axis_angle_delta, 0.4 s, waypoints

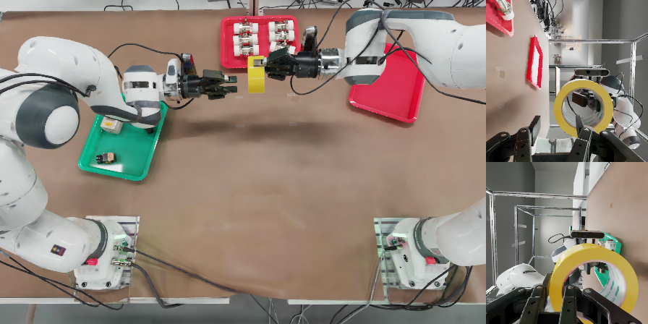R 485 1 307, 2 100 -4, 2 -4 -100, 19. L 482 76 218, 3 -100 0, 2 0 100, 50. Camera -47 35 1040, 30 2 -95, 0 -100 -2

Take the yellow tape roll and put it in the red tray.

right position: 2.0 -14.7 -1.7; rotation: -1.00 0.07 0.05 19.7; gripper: 0.0
left position: -1.1 3.9 0.5; rotation: 0.02 -0.40 -0.92 2.0; gripper: 5.0
